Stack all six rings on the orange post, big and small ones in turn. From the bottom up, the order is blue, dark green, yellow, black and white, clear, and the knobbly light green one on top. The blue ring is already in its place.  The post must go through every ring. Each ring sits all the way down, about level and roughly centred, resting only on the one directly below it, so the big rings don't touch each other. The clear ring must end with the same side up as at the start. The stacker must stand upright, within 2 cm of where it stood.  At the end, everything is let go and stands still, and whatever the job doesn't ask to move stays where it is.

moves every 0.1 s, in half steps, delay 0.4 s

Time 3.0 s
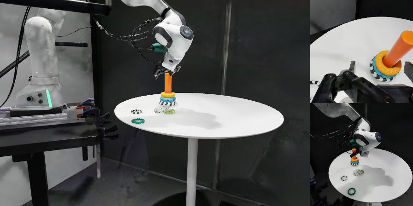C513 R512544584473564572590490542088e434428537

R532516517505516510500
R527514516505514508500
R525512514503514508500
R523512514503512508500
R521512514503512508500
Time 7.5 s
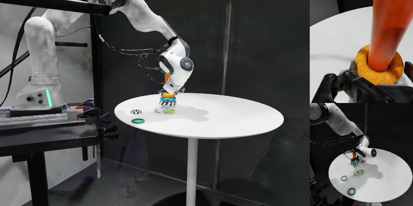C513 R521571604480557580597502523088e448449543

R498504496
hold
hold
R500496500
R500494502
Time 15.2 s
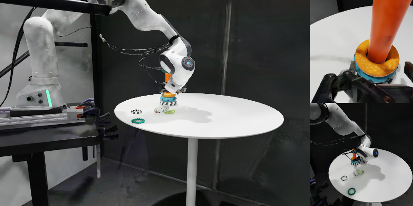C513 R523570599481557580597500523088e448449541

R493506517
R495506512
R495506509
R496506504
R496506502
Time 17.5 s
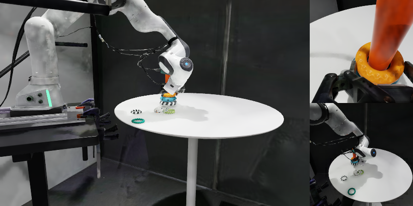C513 R522572604481558580597500523086e448450543

hold
hold
hold
hold
hold
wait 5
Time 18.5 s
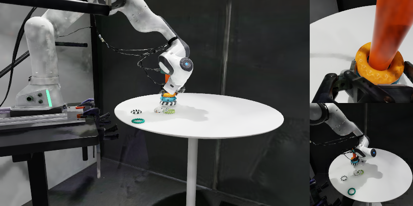C513 R521572604481557580597500523086e448450543

hold
R498484498
R498464496500498502490
R496440496
R495424494
R493414495
R491410495
R491408495
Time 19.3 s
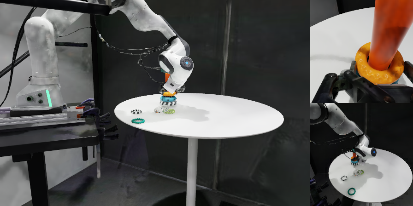C513 R522569604481557580597501523086e447448543

R490410495
R490410495
R490412495496498502490
R491412495
R494414497
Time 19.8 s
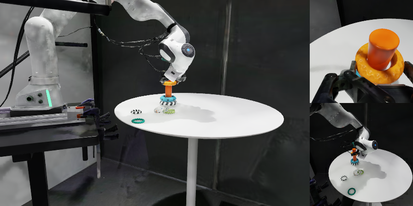C513 R522552604480556581597501523086e442439542

R479418486
R462422475
R440454459
R425482448498500496490
R415506443
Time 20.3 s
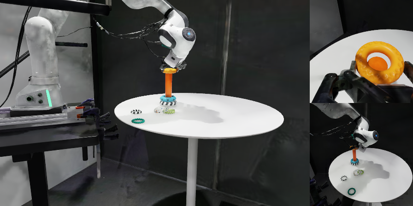C513 R522536604480556581597502523086e436431540

R432514456497498494490
R442534461497498492490
R451552464497498492490
R452568462497498490490
R469556469497500490490
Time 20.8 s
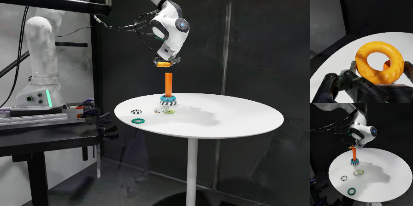C513 R511527597479556580597504523086e427422537

R480564474499500490490
R490570479499502490490
R492584481501502490490
R501572488501502490490
R503582488501502492490
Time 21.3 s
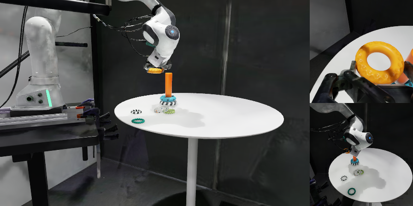C513 R499536591477556579597505524086e424419536

R505588488501502492490
R503598486501502492490
R507582487501500492490
R507588487501500492490
R509592489501502490490
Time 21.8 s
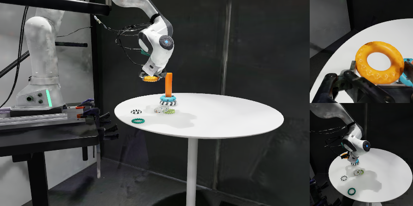C513 R494548588478556579597504524086e427421536

R509598491499502490490
R509600493499502492490
R512596497501500492490
R518586500501500492490
R526574502501500490490
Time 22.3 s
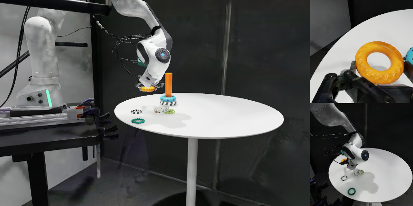C513 R490561585478556580597504524086e433427537

R532562503501500490490
R532554503501500490490
R533546505501502490490
R533542505501502492490
R530542503501502492490
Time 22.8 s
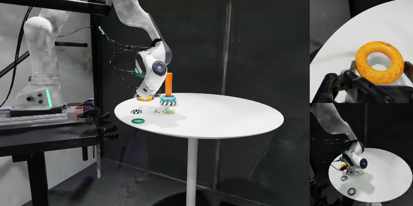C513 R486574584478557579597505524086e439434538

R530542503501500492490
R528542503501500492490
R528538503501502490490
R529532505501502490490
R529526505501502490490
